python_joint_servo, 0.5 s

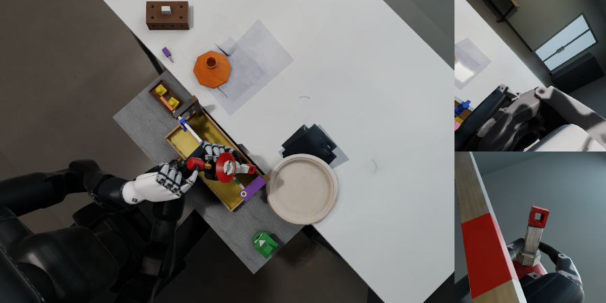R joints -35 14 24 25 137 -2 44, 484 -45 256, 35 -73 58, 87 49 9, 17, tips -10 89 177, -15 128 188, -23 87 125, -40 84 125, -57 84 116. L joints -25 4 -38 -35 140 -8 -21, 408 23 310, 98 -2 -21, 15 -63 76, 27, tips 21 95 169, 22 148 174, 26 104 118, 46 107 114, 62 108 107. Camera 437 -63 1102, 6 8 -100, 80 -61 0
right.servo_j([-0.607, 0.247, 0.424, 0.430, 2.395, -0.038, 0.768])
right.gripper.move(0.017)
right.move_thumb(-0.010, 0.089, 0.177)
right.move_index(-0.015, 0.128, 0.188)
right.move_middle(-0.023, 0.087, 0.125)
right.move_ring(-0.040, 0.084, 0.125)
right.move_little(-0.057, 0.084, 0.116)
left.servo_j([-0.444, 0.066, -0.667, -0.618, 2.447, -0.133, -0.375])
left.gripper.move(0.027)
left.move_thumb(0.021, 0.095, 0.169)
left.move_index(0.022, 0.148, 0.174)
left.move_middle(0.026, 0.104, 0.118)
left.move_ring(0.046, 0.107, 0.114)
left.move_little(0.062, 0.108, 0.107)

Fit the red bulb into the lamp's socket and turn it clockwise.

right.servo_j([-0.623, 0.212, 0.463, 0.422, 2.435, -0.065, 0.795])
right.gripper.move(0.000)
right.move_thumb(-0.010, 0.088, 0.177)
left.servo_j([-0.593, -0.010, -0.796, -0.481, 2.647, -0.149, -0.557])
left.gripper.move(0.000)
